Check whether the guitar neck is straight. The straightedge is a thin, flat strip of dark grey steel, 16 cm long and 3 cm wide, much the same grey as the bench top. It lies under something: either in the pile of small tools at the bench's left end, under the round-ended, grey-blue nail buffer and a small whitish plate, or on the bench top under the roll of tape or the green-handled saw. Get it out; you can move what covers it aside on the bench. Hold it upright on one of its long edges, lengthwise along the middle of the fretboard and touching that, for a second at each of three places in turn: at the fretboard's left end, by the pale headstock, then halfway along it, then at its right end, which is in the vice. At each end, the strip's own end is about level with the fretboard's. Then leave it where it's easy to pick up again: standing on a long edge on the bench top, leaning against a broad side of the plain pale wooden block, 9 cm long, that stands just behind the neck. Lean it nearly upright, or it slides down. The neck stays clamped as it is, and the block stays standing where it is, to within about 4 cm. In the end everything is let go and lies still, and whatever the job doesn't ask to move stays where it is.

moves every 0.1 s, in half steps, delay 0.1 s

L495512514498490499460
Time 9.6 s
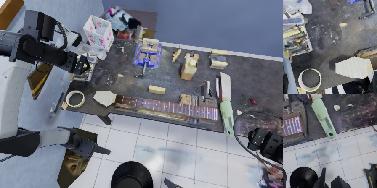C566 R598627270522587544591498459098 L437628344520588542591499458098

L490526525496478499460
L485542543493464498466
L479554553489454497484
L475558559489446497492
L470560558489442497500
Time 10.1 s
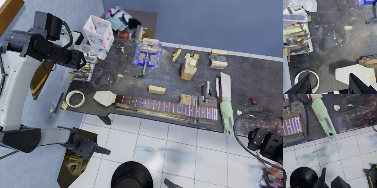C566 R598627270522587544591498459098 L436634350516590541596496471044

L468558558489440497500
L466558559489440497500
L466558559489440497500
L466558559489438497500
L466556559491438496500
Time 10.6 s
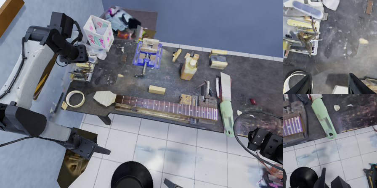C566 R598627270522587544591498459098 L432647362504593536600493505043

L467552563493438498500
L468546565495440497500
L467540569498440499500
L467536571499440498500
L468538573499438498500
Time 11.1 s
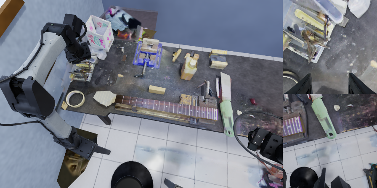C566 R598627270522587544591498459098 L428661372495597524592495540043

L468540573499438498500
L469542570498438499500
L468542567496440501500
L470540564496442501500
L474526549501456502500
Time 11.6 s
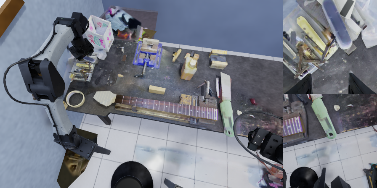C566 R598627270522587544591498459098 L424673384489598514572498569043

L475522544502460501500
L476516540502464501500
L476518542502466501500
L478522535501470502500
L482512526501478504500
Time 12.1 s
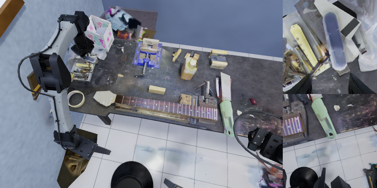C566 R598627270522587544591498459098 L422679392487599509556499583043

L483508523501480504500
L483504523503482503500
L482508526503482503500
L481512522501484504500
L481514522501484504500
